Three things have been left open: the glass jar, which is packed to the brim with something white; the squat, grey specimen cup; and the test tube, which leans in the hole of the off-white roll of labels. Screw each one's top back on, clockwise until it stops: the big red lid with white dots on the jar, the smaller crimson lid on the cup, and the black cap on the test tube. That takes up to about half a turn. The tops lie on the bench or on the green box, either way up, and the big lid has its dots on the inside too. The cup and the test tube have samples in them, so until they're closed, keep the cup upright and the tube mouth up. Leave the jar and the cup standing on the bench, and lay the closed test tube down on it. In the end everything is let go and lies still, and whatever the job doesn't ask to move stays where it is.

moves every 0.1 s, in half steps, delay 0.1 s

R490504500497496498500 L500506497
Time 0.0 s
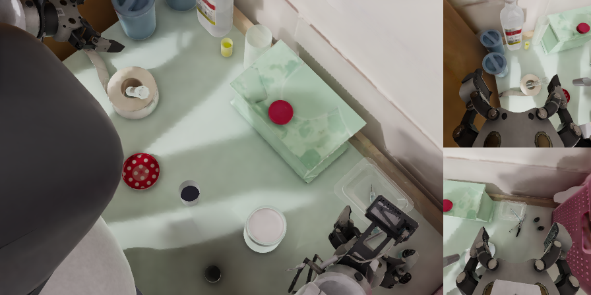C573 R562729286553557563576501435121e479725196 L449725381573557537546500411121e364713294

R482508501492494497500 L500514493501498498500
R474502521483482490500 L498538483505494496500
R474494538473472483500 L495556476508492496500
R484474558464460471460 L490590460510492497500
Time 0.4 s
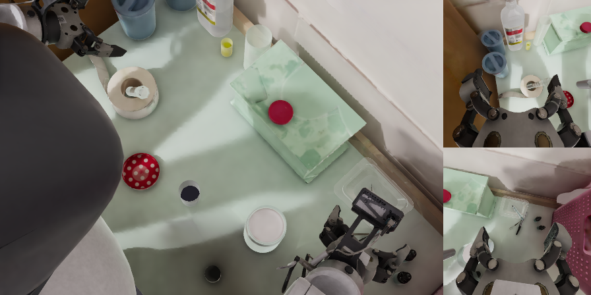C573 R558730288550561562581491443121e483724196 L449729380573554542548503412121e365712287

R490462570456448462460 L484614451512492497500
R487456565452440454460 L479636434514500498460
R481460553450436450460 L478640426520508500460
R466476532449432452472 L482608420528534503460
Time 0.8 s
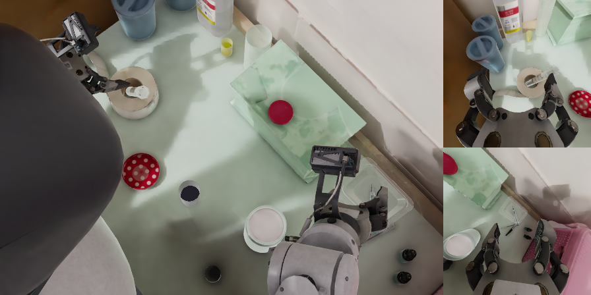C573 R553724300543568559588455487069e502720201 L446750371574544551550514415099e364706272

R454488515449430452488e596446492 L490570413535558506460
R442500497448430456500e590440480 L505514449537562500461
R437510481447432461500 L523478472532562494476
R434518471449434467500 L535488503523542492491
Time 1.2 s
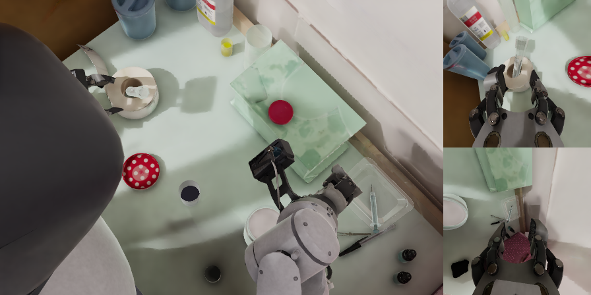C573 R542724302536577552562438549049e520710200 L447759358590533529516537408044e353702280

R434526461450434470500 L534520518512522494500
R437532453452434474500 L523522512505510496500
R433536453453434480500 L508510509
R430542450456436489500e551406528 L503504502
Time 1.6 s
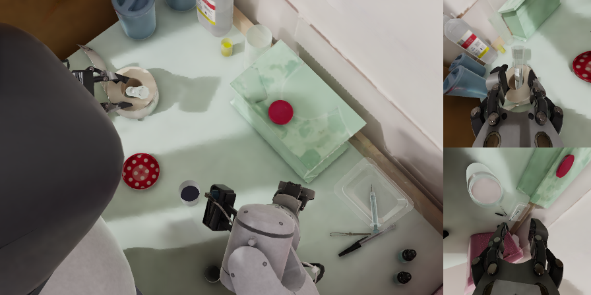C573 R526731294527588538517456588049e538689200 L452761360595527517504544410039e351705293

R430546450458438493500
R435552447458438499500
R435556447460438503500e528338593
R448562449465440504500
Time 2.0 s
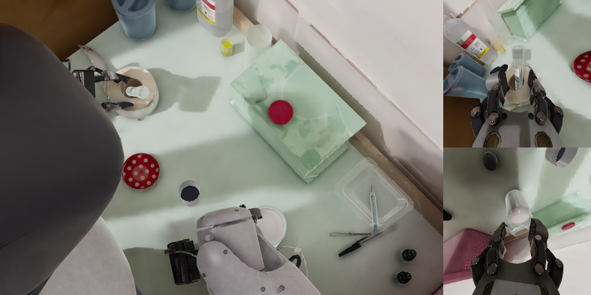C573 R508742283511597519473484595049e546667210 L452761360595527517504544410039e352705293

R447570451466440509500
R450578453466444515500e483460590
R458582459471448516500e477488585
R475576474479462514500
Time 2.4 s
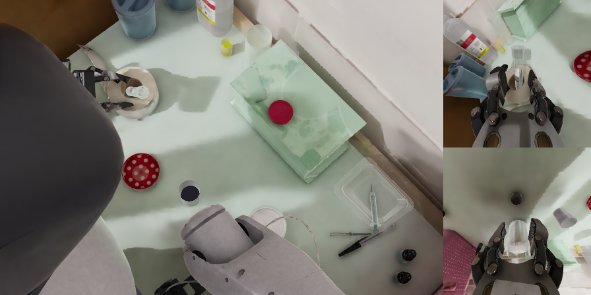C573 R497757274497600498436500577049e545652228 L452761360595527517504544410039e352705293

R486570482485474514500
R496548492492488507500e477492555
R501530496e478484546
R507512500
